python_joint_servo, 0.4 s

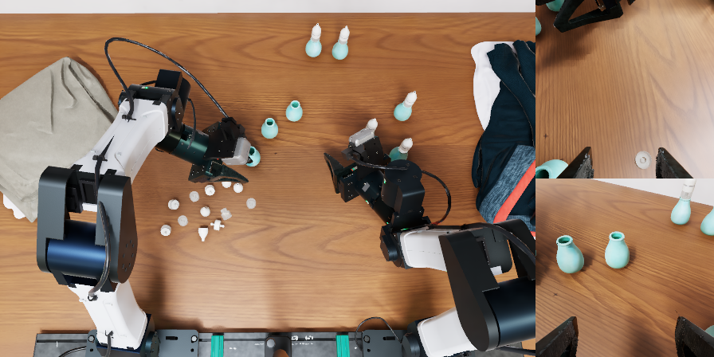R joints 13 97 20 54 -16 -5, 365 -120 94, 81 46 -37, 49 -87 -2, 59. L joints -8 112 78 -62 54 95, 313 68 131, -18 -79 -59, -98 19 4, 38. Camera 24 30 908, 33 -1 -94, 0 -100 1
right.servo_j([0.219, 1.686, 0.355, 0.938, -0.278, -0.088])
right.gripper.move(0.059)
left.servo_j([-0.135, 1.961, 1.357, -1.087, 0.940, 1.664])
left.gripper.move(0.038)

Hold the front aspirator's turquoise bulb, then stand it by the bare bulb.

right.servo_j([-0.004, 1.449, 0.153, 0.886, -0.443, -0.166])
left.servo_j([-0.121, 1.957, 1.385, -1.095, 0.959, 1.678])
left.gripper.move(0.039)
